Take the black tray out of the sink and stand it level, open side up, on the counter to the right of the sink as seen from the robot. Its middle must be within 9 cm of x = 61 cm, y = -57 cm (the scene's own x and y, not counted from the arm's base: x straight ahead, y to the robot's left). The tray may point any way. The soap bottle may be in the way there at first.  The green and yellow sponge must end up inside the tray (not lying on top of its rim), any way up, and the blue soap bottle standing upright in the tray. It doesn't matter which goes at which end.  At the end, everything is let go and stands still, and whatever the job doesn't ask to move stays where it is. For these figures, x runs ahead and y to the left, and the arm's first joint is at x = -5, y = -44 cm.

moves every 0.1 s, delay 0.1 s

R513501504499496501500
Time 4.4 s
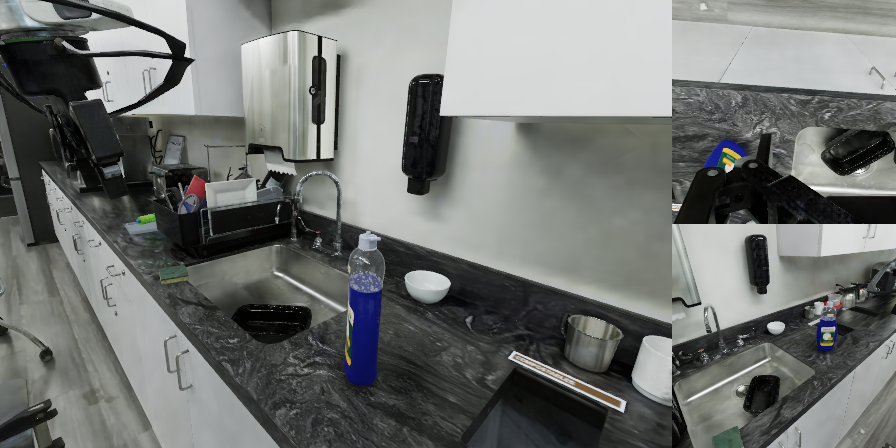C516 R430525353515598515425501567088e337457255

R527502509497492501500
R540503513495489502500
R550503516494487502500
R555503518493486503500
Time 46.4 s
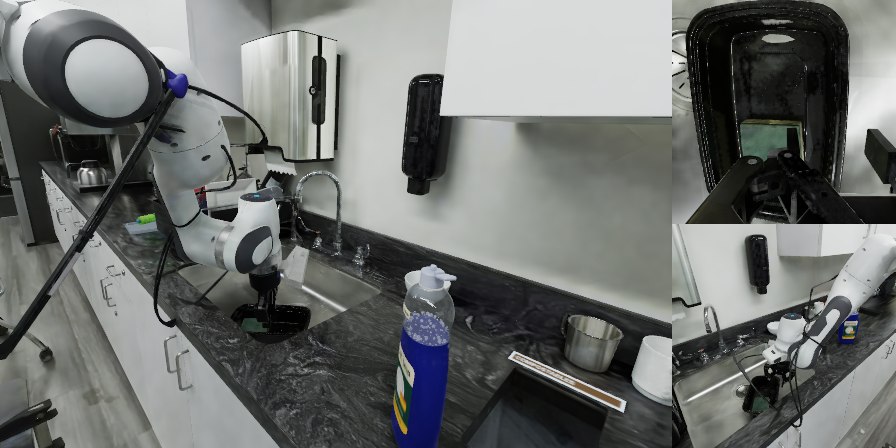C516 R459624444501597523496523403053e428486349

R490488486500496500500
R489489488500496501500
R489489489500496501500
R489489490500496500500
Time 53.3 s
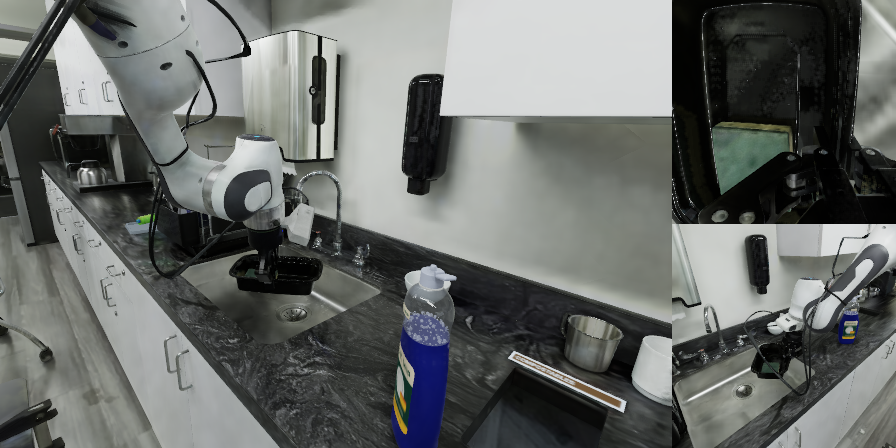C516 R463593431500597524496524403013e424462330

hold
R500502501
R501502502
R501502502
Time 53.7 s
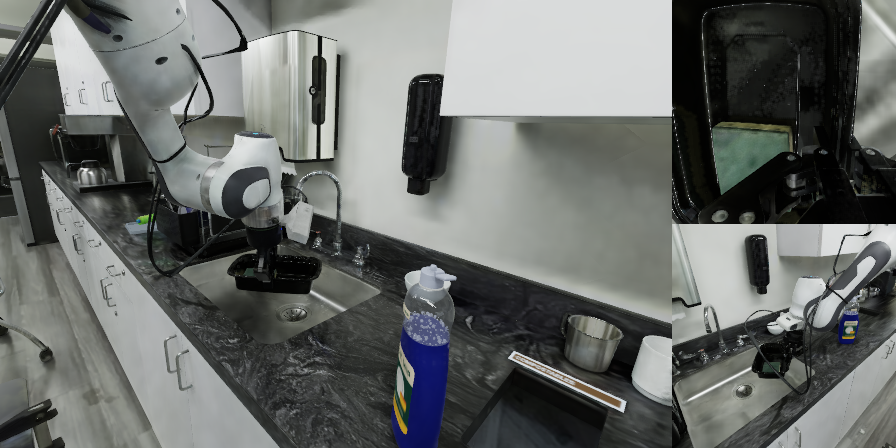C516 R462592430500597523497523403013e423461329

R501502502
R501502502
R501502502
R501502502
R501502502
R501502502
R501502502
R501502502
R502501502
R502501502
R502500502
R502500502
R502500502
R501500502
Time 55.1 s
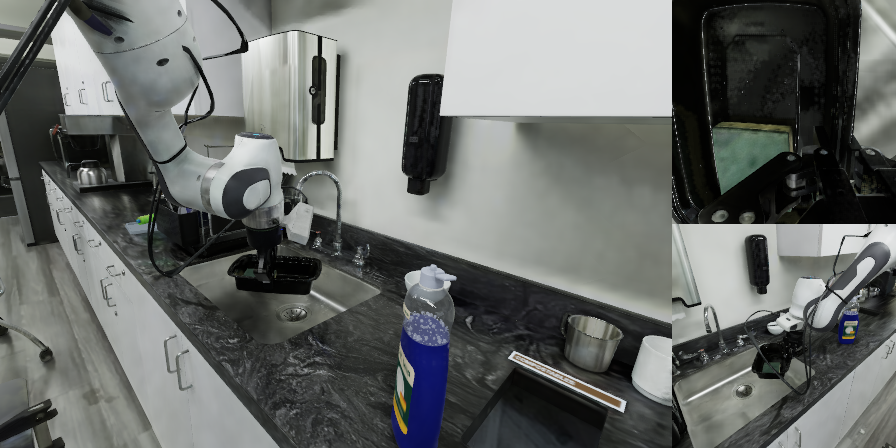C516 R463592430500597523497523403013e424461329

hold
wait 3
R506497489500505499490
R513494479500510499490
R519491467500515499490
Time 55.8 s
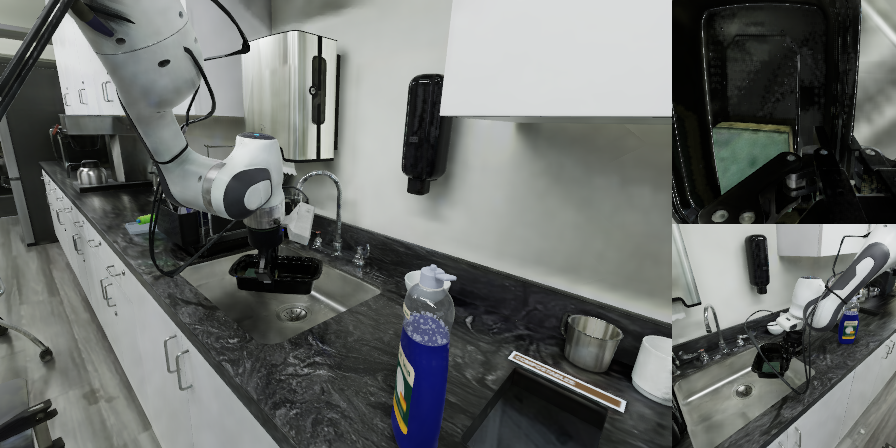C516 R463592430500597524497524403013e424462329

R521487456500519500490
R519483452499520499490
R518481449499520499490
R517480449499521499490
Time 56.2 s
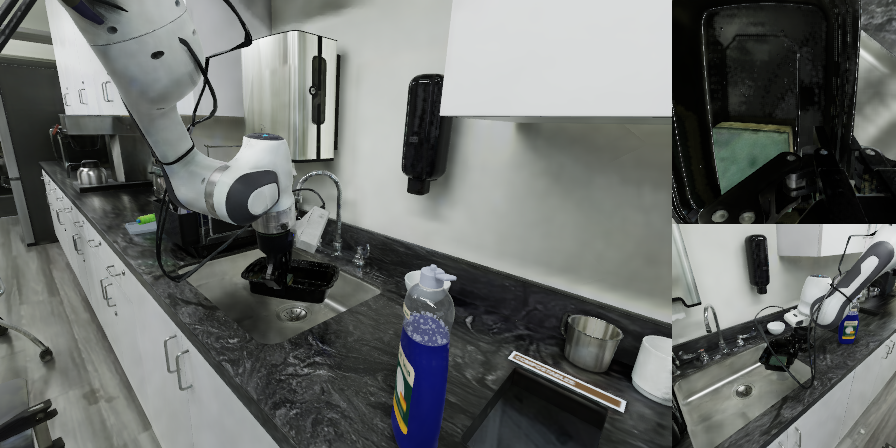C516 R471592423503597524482525405013e424460326

R515481451499520499490
R516485450499521499490
R517488449499521499490
R516491451499520499490
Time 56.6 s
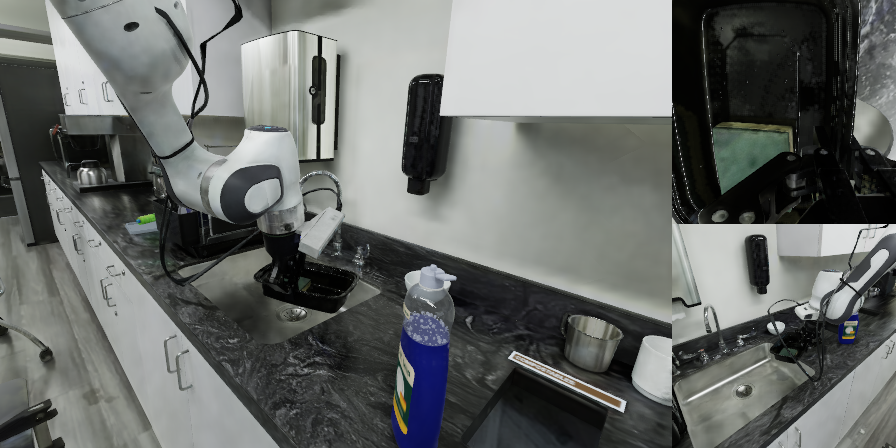C516 R480588410508597523463524410013e421455321

R516496451500520499490
R517500452500521499490
R515503454500520500490
R514510456500521500490
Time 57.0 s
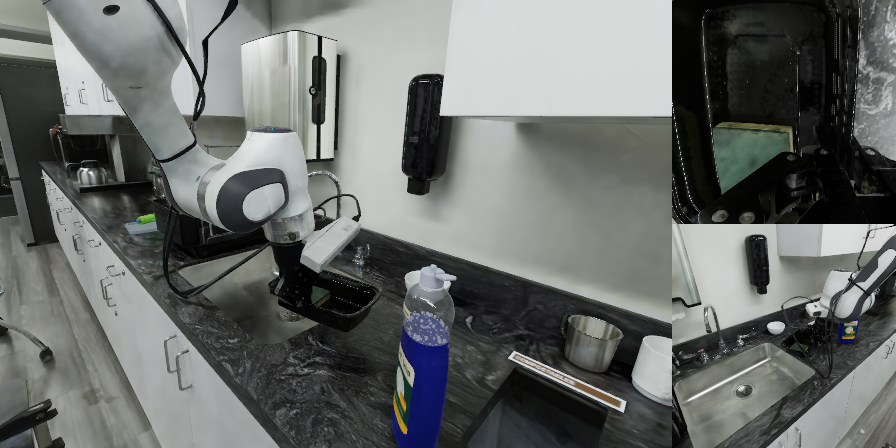C516 R486589399513597521449524417013e419453319

R511513461500520500490
R509516466500518500490
R504514475500514500490
R501516484500512499490
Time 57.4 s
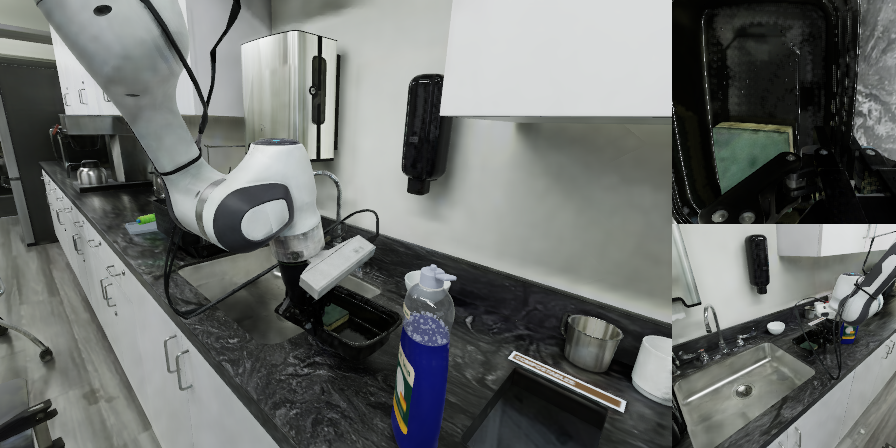C516 R493593386516597518433524430013e421454318

R499517489500510499490
R498516492500509499490
R497515494500507499490
R498513494500506499490
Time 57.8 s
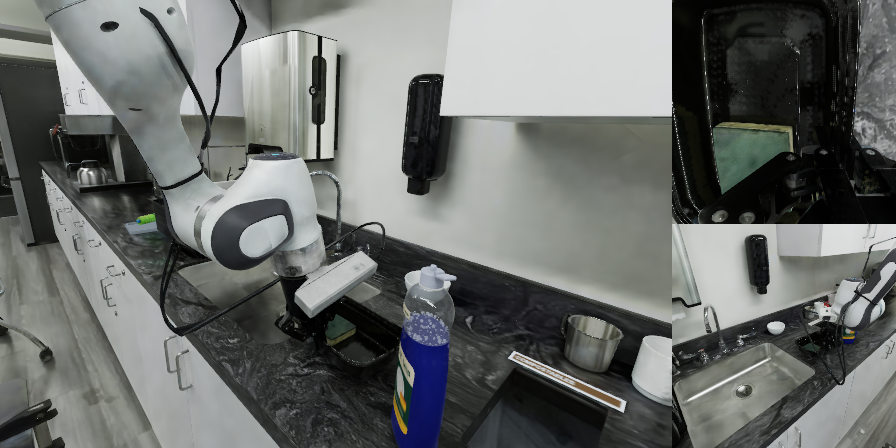C516 R494598383518597516427524437013e422455320

R498511494499506499490
R498510494499505500490
R499509495499505500490
R499508496500504499490
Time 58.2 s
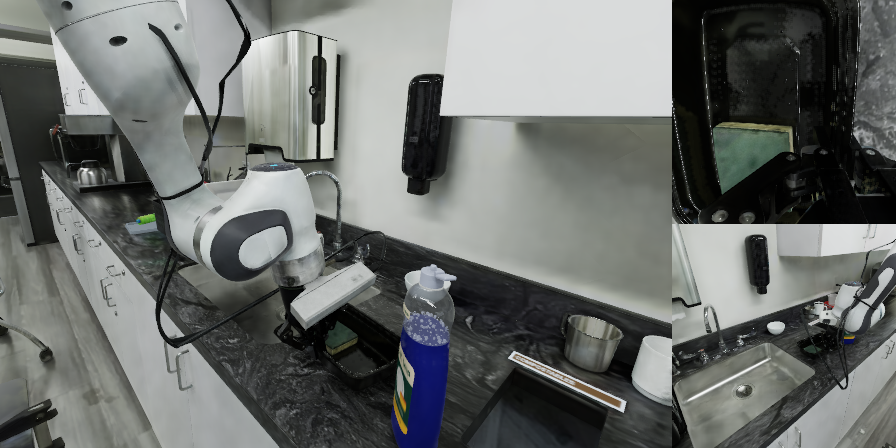C516 R494601382518597515424524440013e423457322

R500505497500503499490
R499504498
R498503498
R497503497
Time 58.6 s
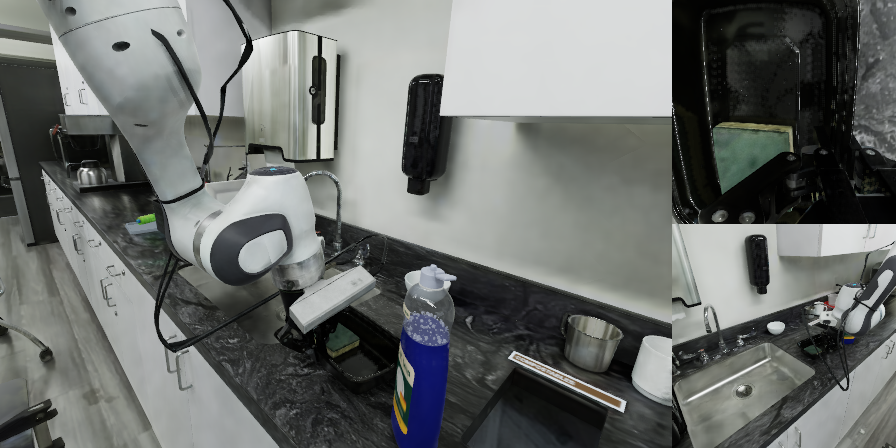C516 R495602381519597515423525442013e423457322

R497503497
R497503497
R497503498
R497502498
R497502498
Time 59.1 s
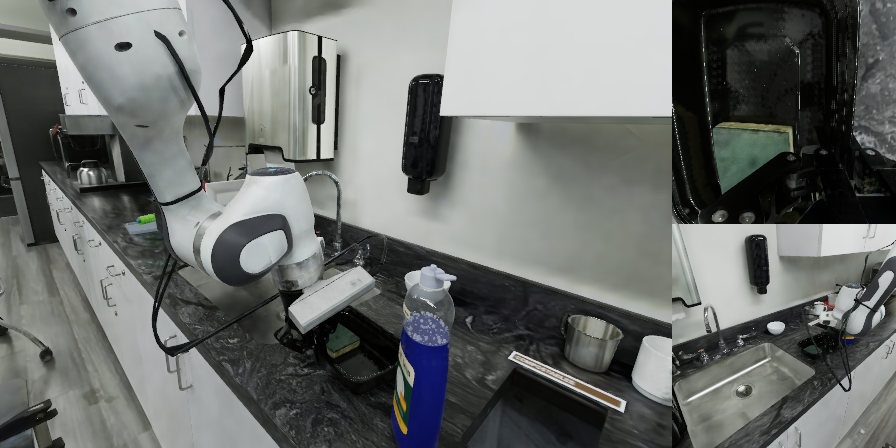C516 R495602381520597515422525442013e423458322

R497502497
R497502497
R498501498
R498501499
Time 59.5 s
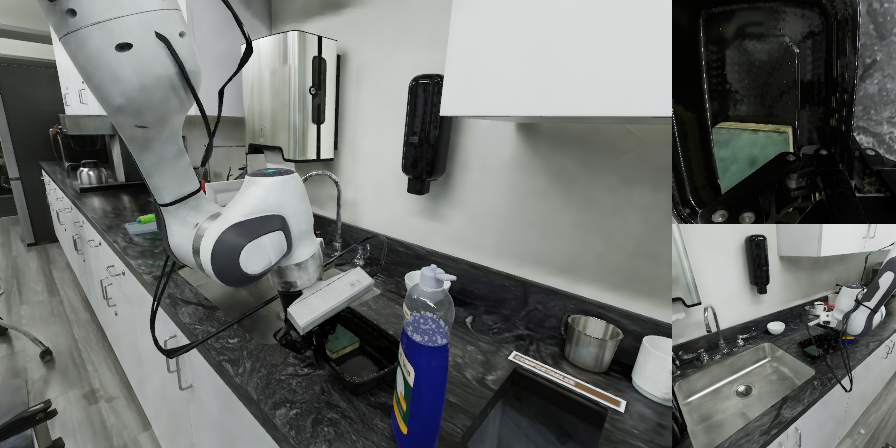C516 R495603381520597515422525443013e423458323

hold
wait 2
R499500499500500500524
R499500499500500500524
R499500499500500500524
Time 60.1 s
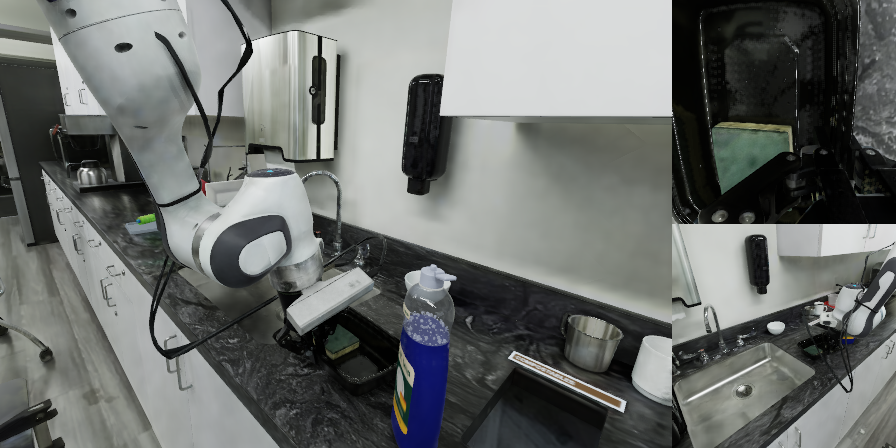C516 R494603381520597515422525443013e423458323

R502498501500500500516
R504495503500500499508
R505495504
R505495504
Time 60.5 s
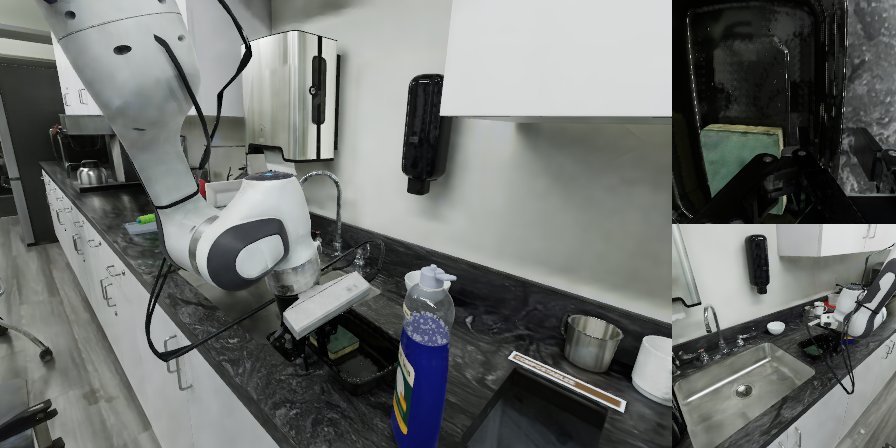C516 R493604380519597514421524443038e423458323

R504495503
R503497502
R501498500
hold
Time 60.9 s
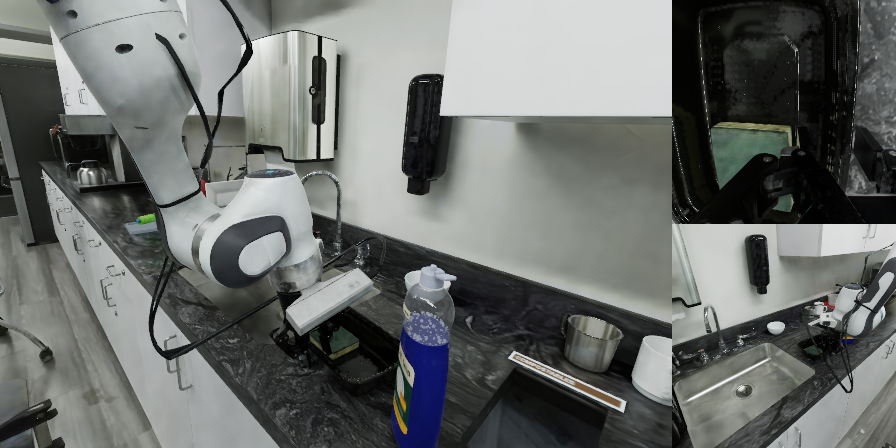C516 R494603381520597514422525443038e423458323

hold
R499487497500502501500
R499474494500504503500
R504455490500507504500
R508439487501509506500
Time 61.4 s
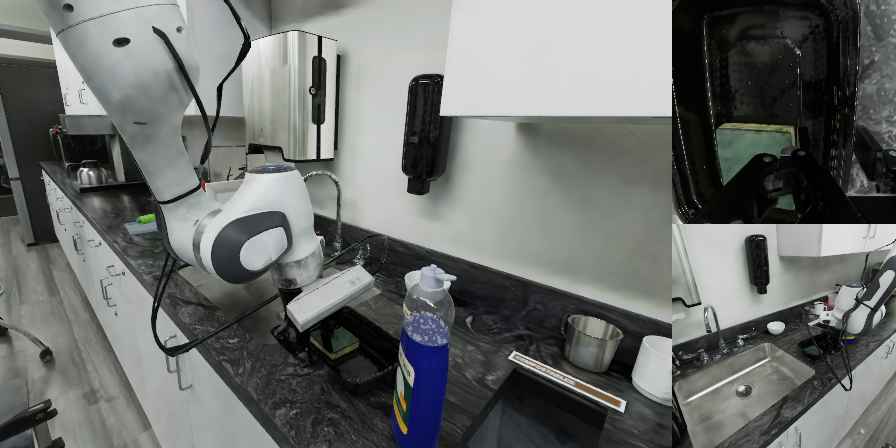C516 R495600380520597514421524444038e422456322

R515430484501510507500
R518428483501510508500
R522431482501509508505
R524436483502508508505
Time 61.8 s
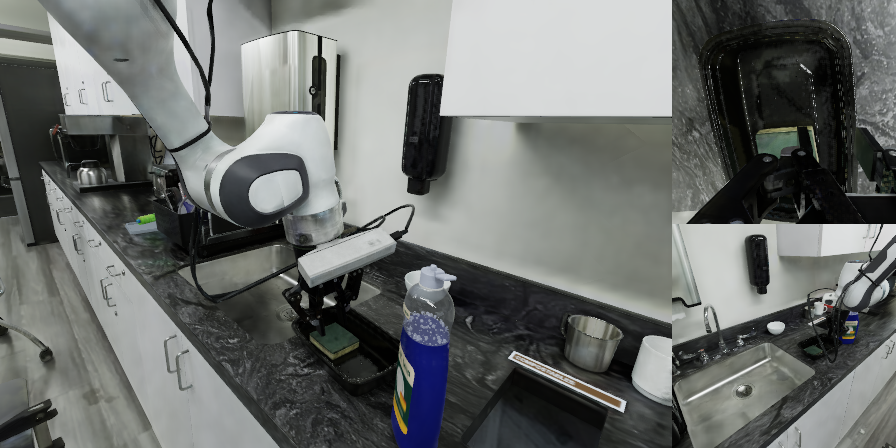C516 R501581376517598511413520455038e415449314

R526440484503507508509
R528443485503507509505
R529444485503507509509
R531444484503507509505
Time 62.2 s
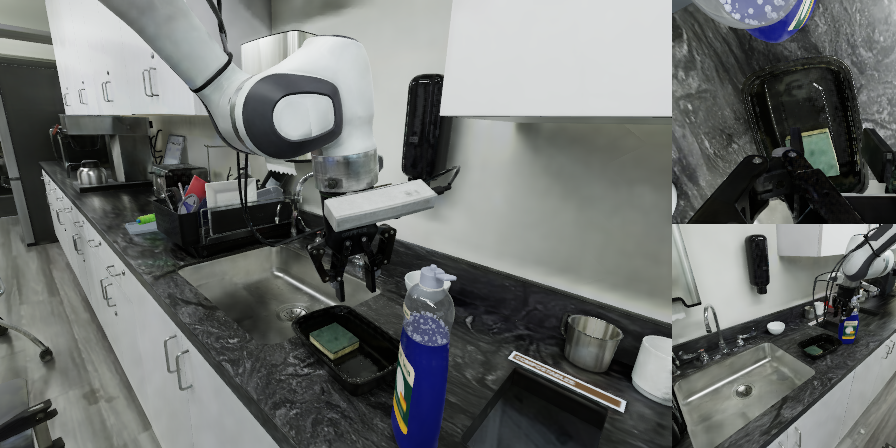C516 R510562369512599509408515465048e410445310

R532446482504507509511
R533447479504507509506
R534452473504508509507
R535457469505508509500
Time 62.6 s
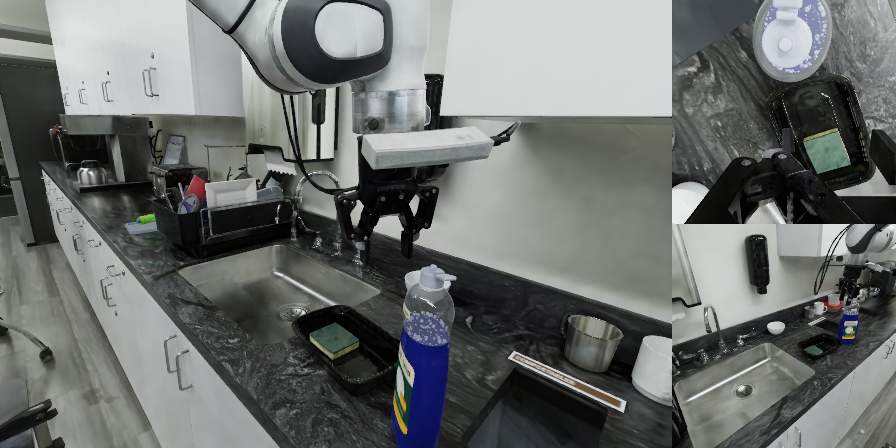C516 R520544361507599508404509475059e411445307

R530471474505506508500
R524485481505504506500
R518496490505501505500
R513502496505500505500
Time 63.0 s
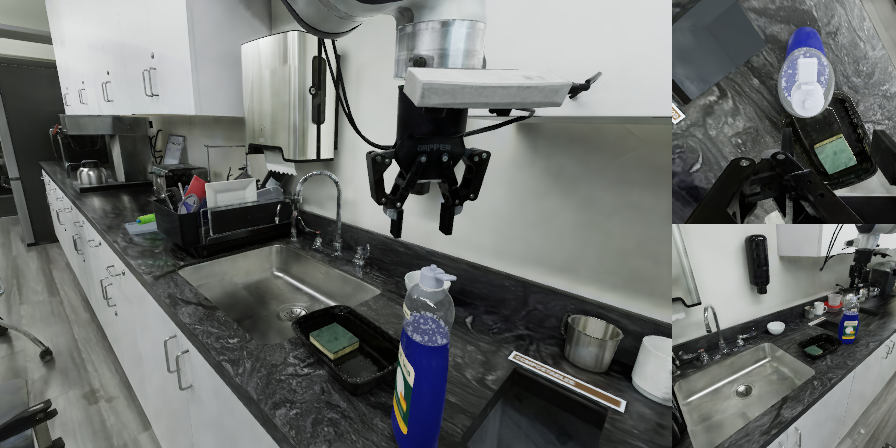C516 R527533350504600508401505484060e412446305

R510502499505499505500
R509502499505499504500
R508501499505498504500
R508501499505498503500
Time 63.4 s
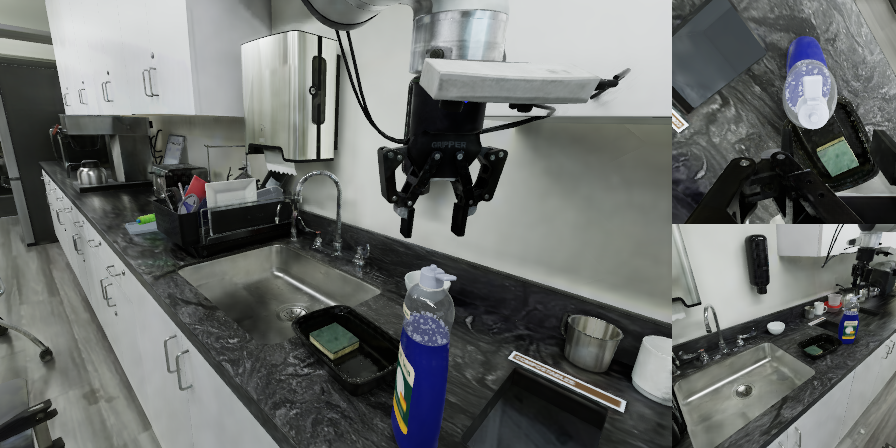C516 R529531347502600508401503487060e415447305

R508501499505498503500
R508501500505498503500
R506502503505497503500
R505504505505497503500
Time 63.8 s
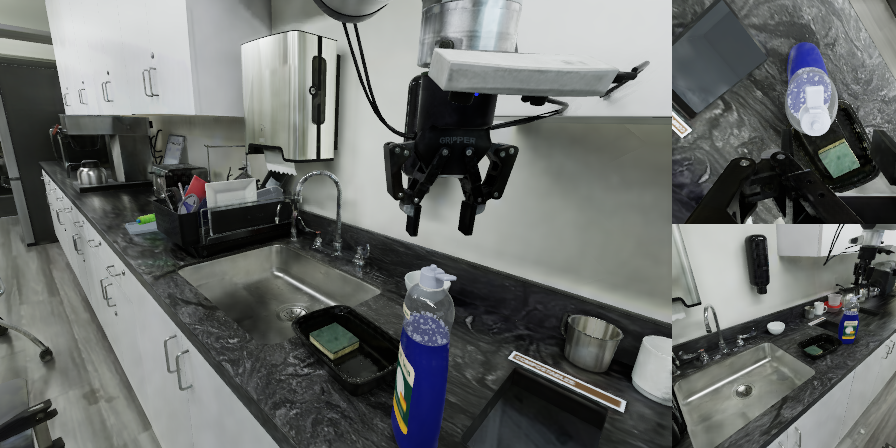C516 R530530344501600508401502489060e415447304

R504505507505497503500
R504506507505497503500
R504505507505497502500
R504505507505497502500
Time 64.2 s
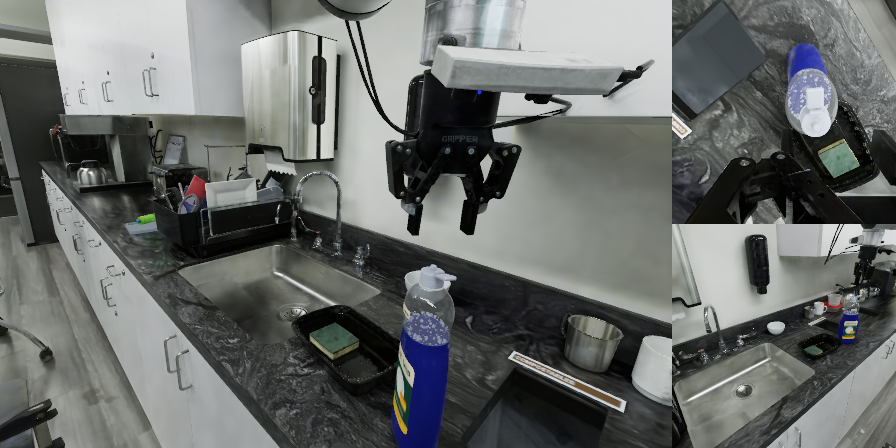C516 R530530344501600508401502489060e416447304

R504505505504497502500
R503504503503497501500
R502502502
R501500502
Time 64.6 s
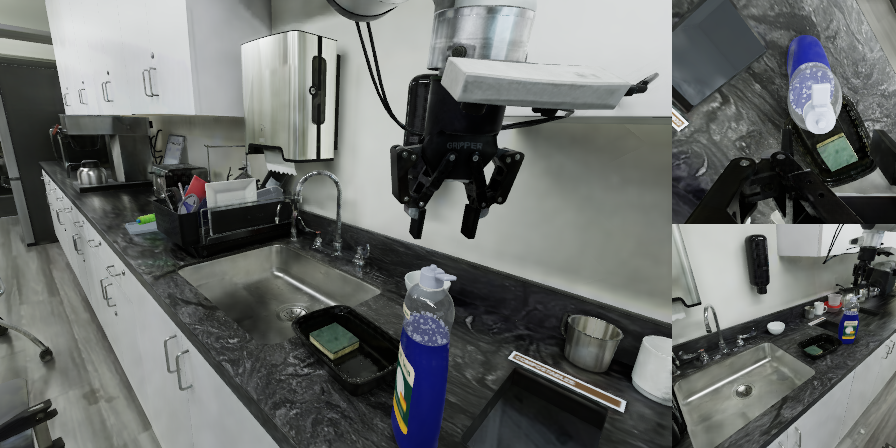C516 R531532345499599512401500487060e418448304

R499498502
R498498502
R498499500
R498499499
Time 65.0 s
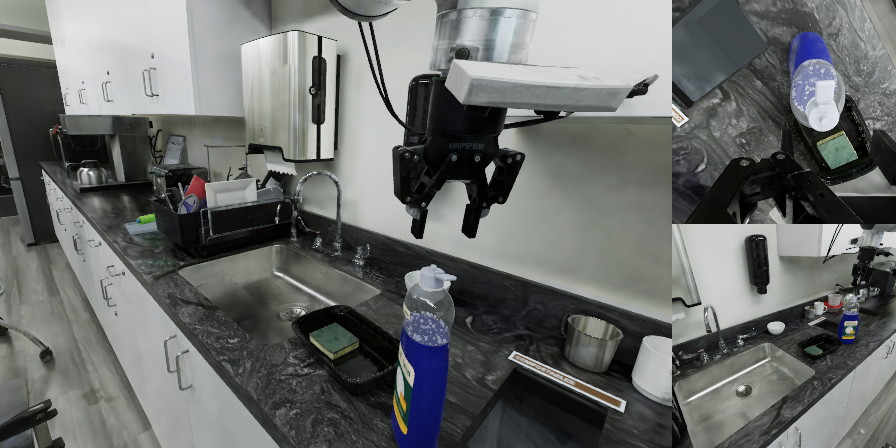C516 R532531346499599513401501485060e418449304

R498499498
R498499498
R498499499
R498499499
R498499499
R498499499
R498499499
R498499499
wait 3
R499502499
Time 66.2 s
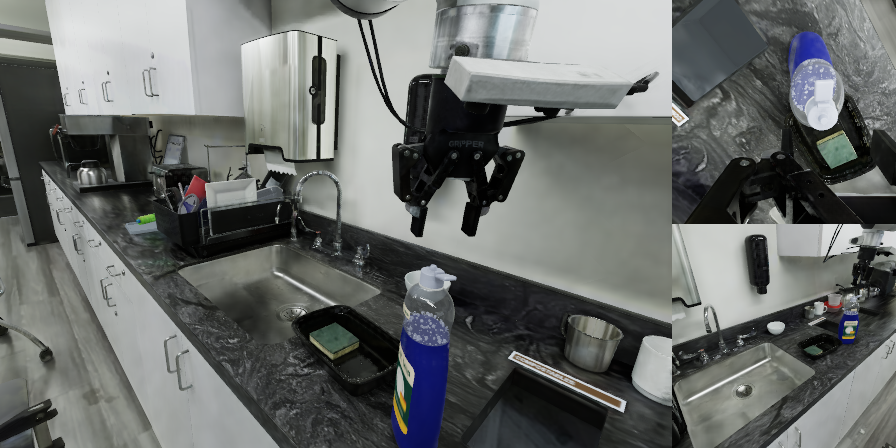C516 R532531346499599513401501485060e418449304

R499502499
hold
hold
hold
hold
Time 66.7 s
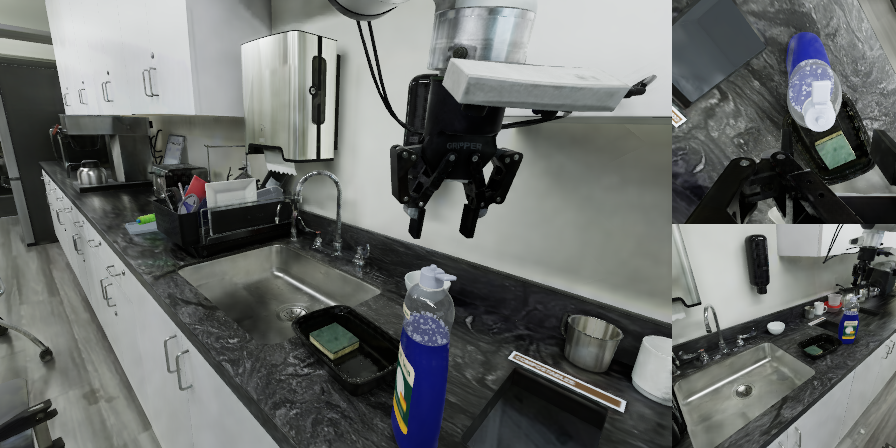C516 R531531346498599513401500485060e418448304

hold
R501511501
R501522503499499500500
R502522503
R503524504
R505524505
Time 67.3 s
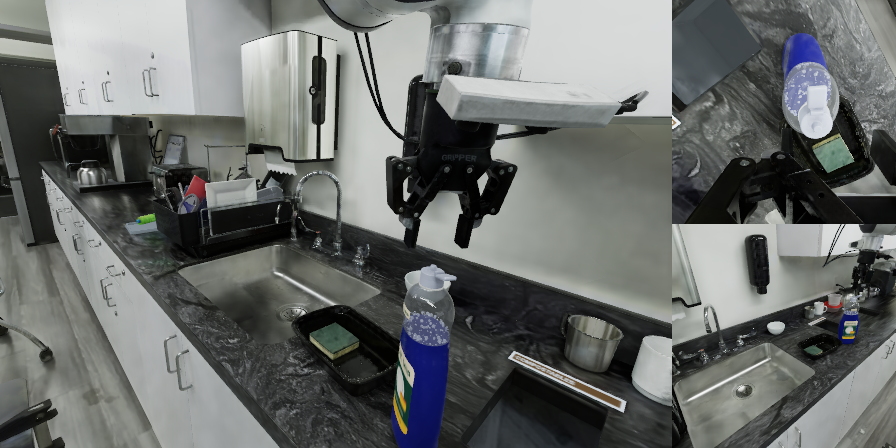C516 R530535346497599512401499485060e418448304

R506524506
R507522506
R508520506
R508517505
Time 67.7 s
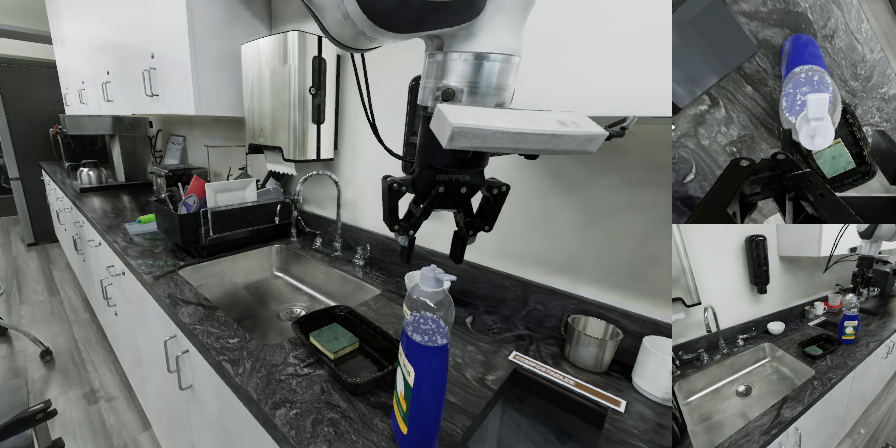C516 R529540346497599512401499486060e418449304

R508516505
R508515505
R508515505
R508515505
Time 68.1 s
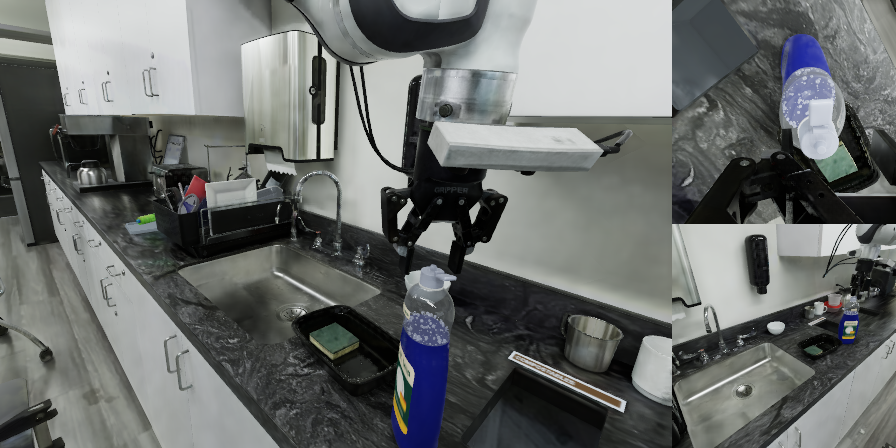C516 R529543346497599512401499486060e419449304

R508512505
R508510505
R508507505
R508506504
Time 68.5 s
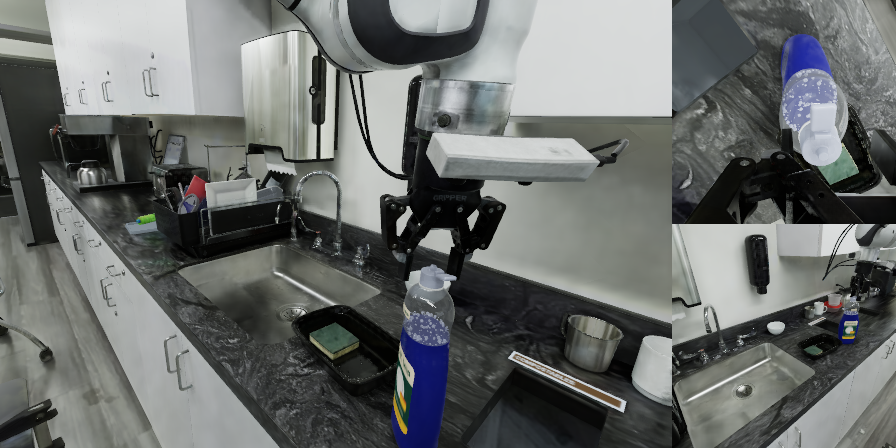C516 R529545347497599512401499486060e420450305

R508506504
R508506504
R507505503
R506504502
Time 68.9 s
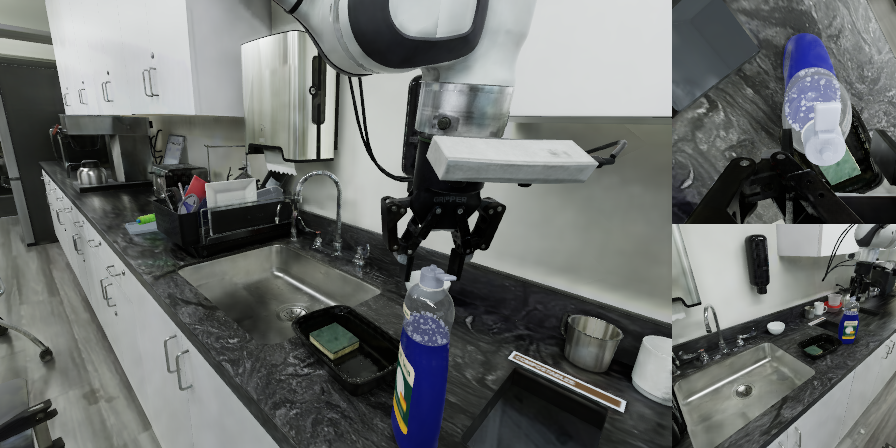C516 R530546347498599512401500485060e420450305

R505501501
R504499500
R503498500
R502498499
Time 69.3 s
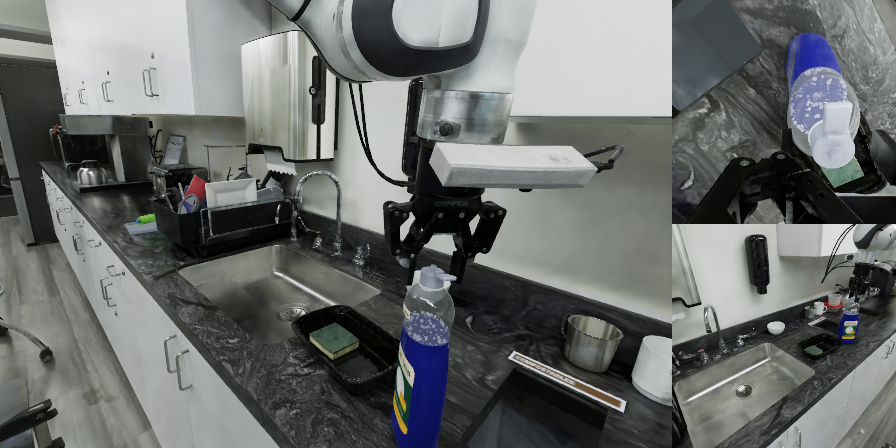C516 R531547348498599512401500485060e421451305

hold
hold
R498500499
R498500499
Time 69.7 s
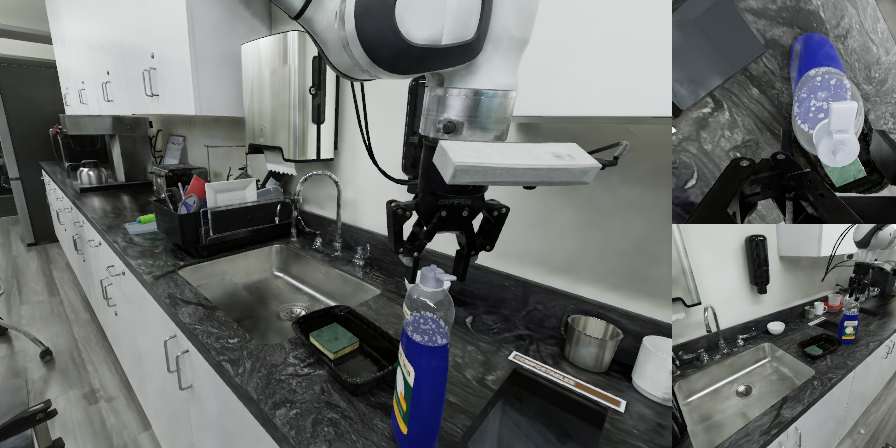C516 R532547348499599512401501485060e421451305

R498500500
R498500500
R498500499
R498500499
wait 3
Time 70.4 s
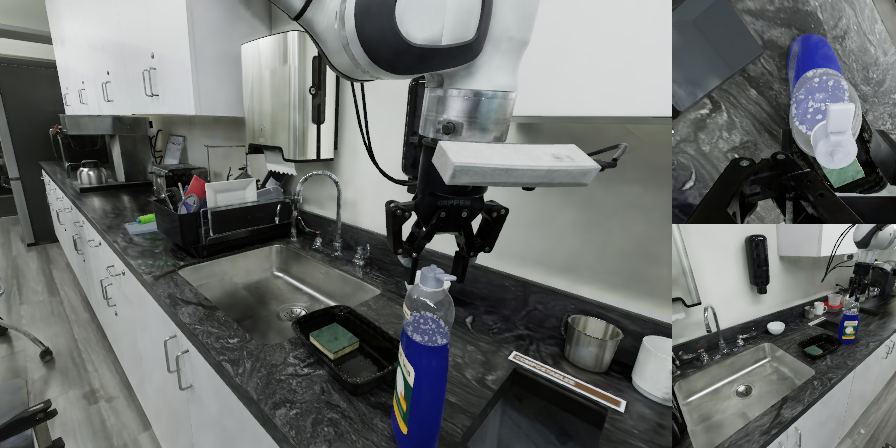C516 R531547348498599512401500485060e421451305

hold
R500499500500500500460
R500499500500500500460
R500499500500500500460
R500500500500500500460
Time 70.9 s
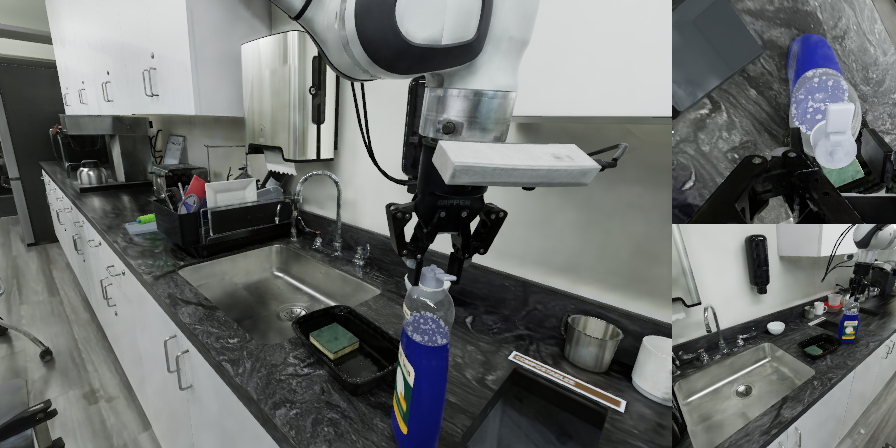C516 R531547348498599512401500485044e421451305

R499500500500500500460
R500500500500500500469
R500500500500500500470
R500500500500500500470
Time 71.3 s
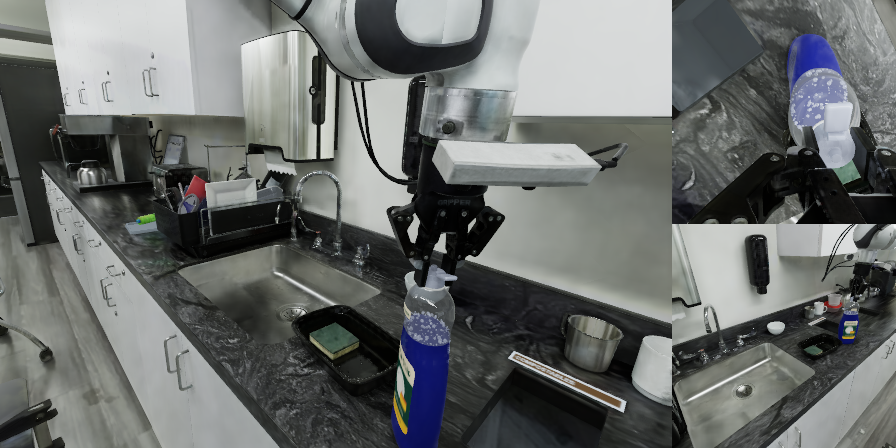C516 R531547348498599511401500485030e421451305

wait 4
R500491500
R500482500
R500466500
R501451501
R503438501
R504429502
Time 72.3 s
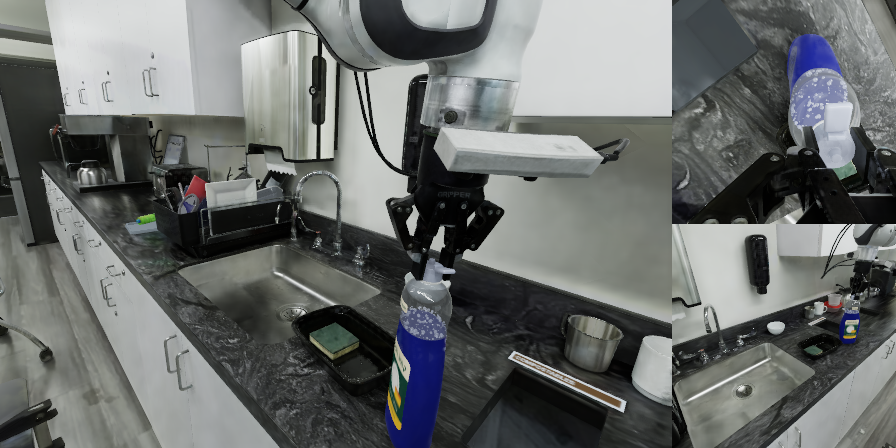C516 R530543347495599511401497484030e421451305

R503441501
R501456501
R500472501
R500481501
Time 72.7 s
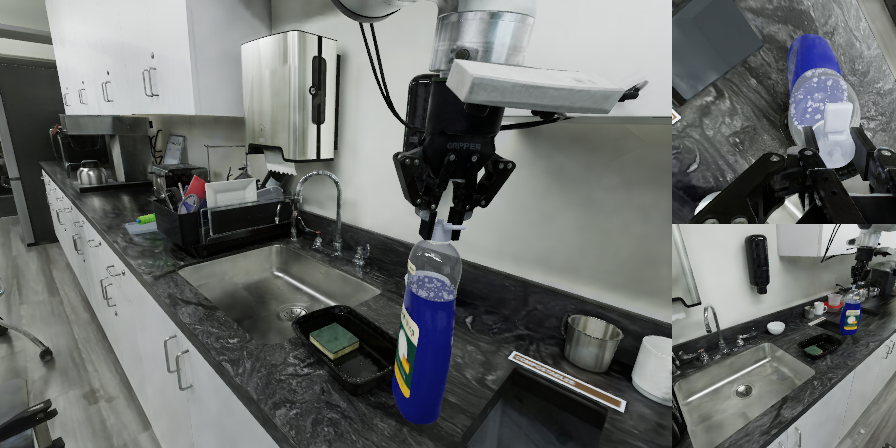C516 R531532348496599511401498483030e420450305

R500484501
R501484501
R501484500
R500486500
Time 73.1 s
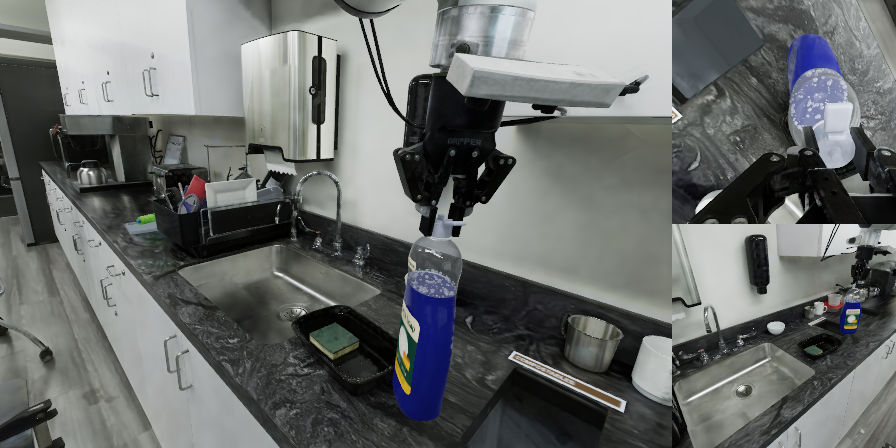C516 R531530348497599511401499483030e419450305

R498490500
R498495500
hold
R499504500
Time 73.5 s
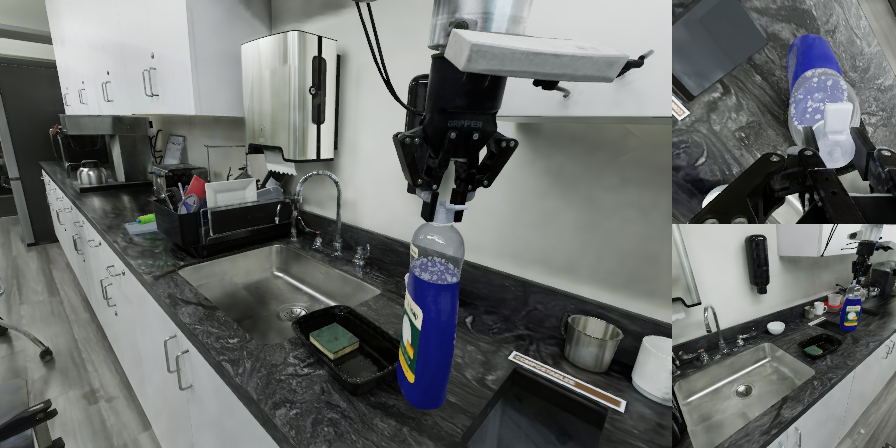C516 R531526348498599512401500484030e418449305

R500505500
R500505500
R500504500
R501503500
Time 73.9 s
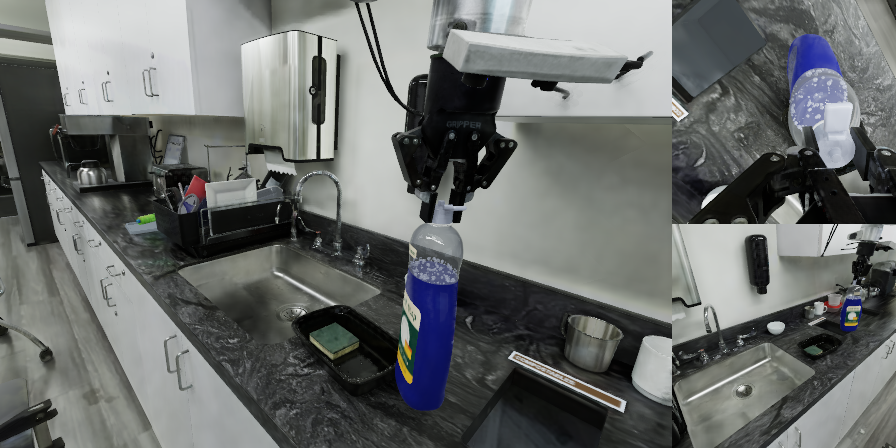C516 R531526348498599511401500485030e418449305

R502502501
R502501501
R503500501
R503500501
R499502509500504499490
R495503517500509499490
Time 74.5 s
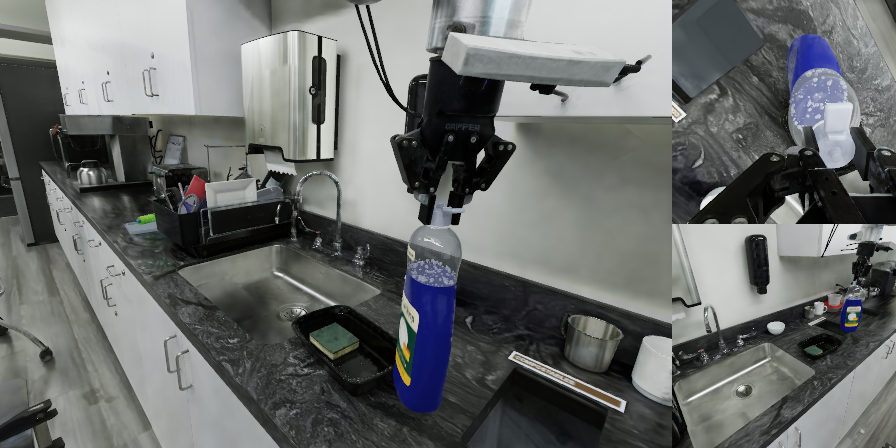C516 R531527348498599511401499485030e418449305

R488503530500516499490
R481502538500521499490
R483499530500516500490
R479496529500518499490
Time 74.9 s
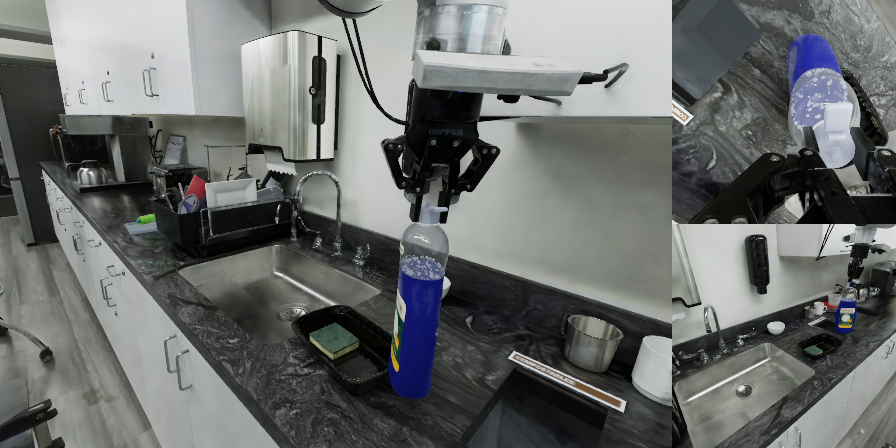C516 R529528356500599512400500500030e417448307

R478493529500520499490
R483493519500517499490
R480498523500518499490
R479504526499520499490
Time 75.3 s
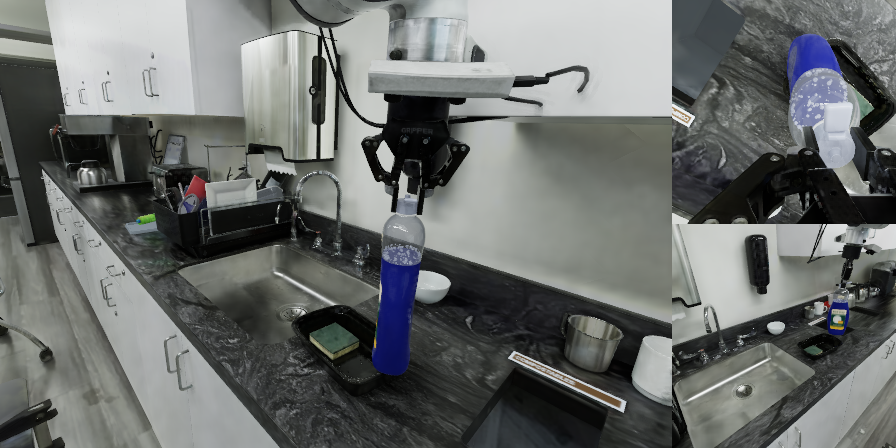C516 R524528366501599512402499517030e414447309

R483505519499516498490
R482512522499518498490
R481517522500520498490
R485513515500517499490
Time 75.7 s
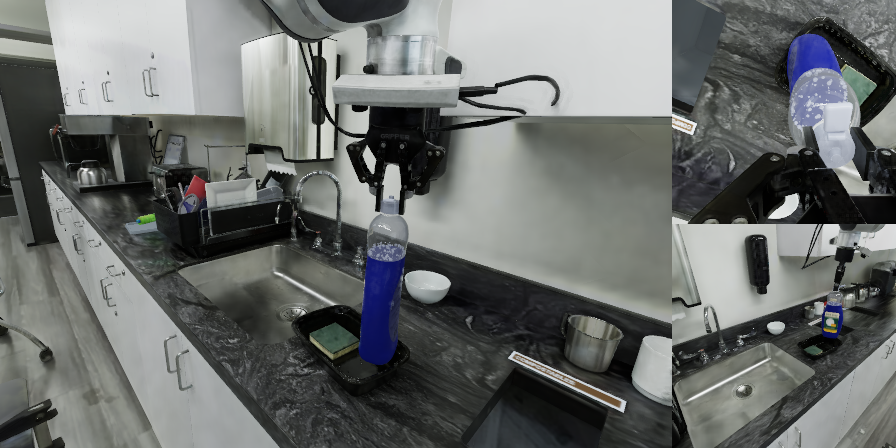C516 R521530374503599511405500533030e413447311

R486518511499516499490
R489519506499515499490
R492520503499515498490
R494515501499511499490
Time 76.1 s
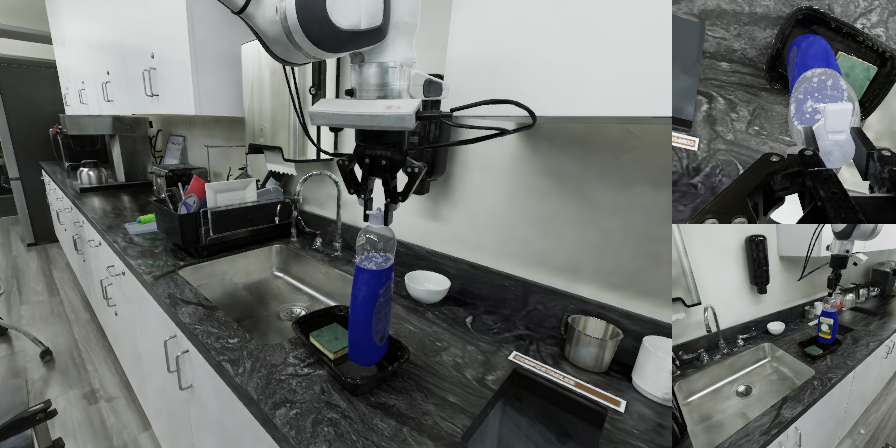C516 R517537380506599511414500550030e412447313

R496513499499509499490
R498511499499508499490
R500511498500508498490
R500511499500507498490
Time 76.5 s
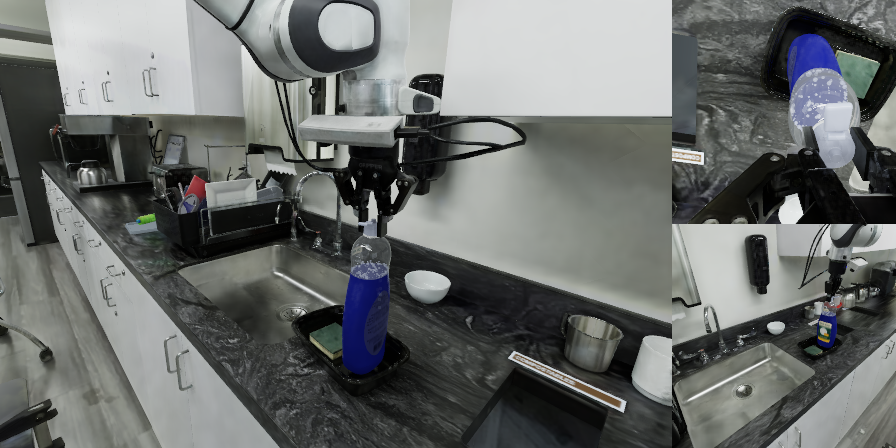C516 R515541380507599510418500558030e411447313

R500511499499506499490
R499510499499505499490
R500509499499504499490
R501508499499504499490
